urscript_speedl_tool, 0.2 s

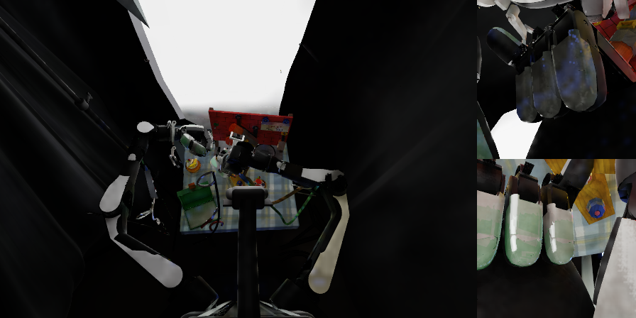R 0 893 479, 64 73 22, 76 -65 -2, 18, tips 50 99 67, 59 63 77, 27 85 -5, 45 78 -12, 57 81 -32. L -119 757 441, 68 -59 -44, 73 49 47, 7, tips 38 -90 70, 40 -60 75, 18 -76 6, 34 -76 -8, 48 -75 -21. Camera 1076, -1 88 47, 100 1 0

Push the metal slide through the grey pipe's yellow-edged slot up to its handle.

speedl(in_tool([0.023, 0.002, 0.004, 0.03, -0.01, 0.02]), a=5) # right
rq_move(255) # right
set_thumb([0.000, 0.000, 0.000]) # right
set_index([0.000, 0.000, 0.000]) # right
set_middle([0.000, 0.000, 0.000]) # right
set_ring([0.000, 0.000, 0.000]) # right
set_little([0.000, 0.000, 0.000]) # right
speedl(in_tool([0.000, 0.000, 0.000, 0.00, 0.00, 0.00]), a=5) # left
rq_move(246) # left
set_thumb([0.000, 0.000, 0.000]) # left
set_index([0.000, 0.000, 0.000]) # left
set_middle([0.000, 0.000, 0.000]) # left
set_ring([0.000, 0.000, 0.000]) # left
set_little([0.000, 0.000, 0.000]) # left
